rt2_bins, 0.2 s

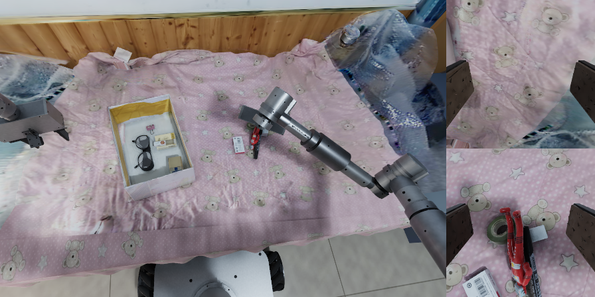R 604 -205 115, 52 -26 -81, -45 -89 0, 74. L 506 473 197, 8 4 -100, -27 96 1, 75. Camera 153 27 872, 40 -9 -91, -7 -100 6

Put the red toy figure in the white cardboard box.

0 132 128 122 128 127 132 32 128 128 128 128 128 128 12
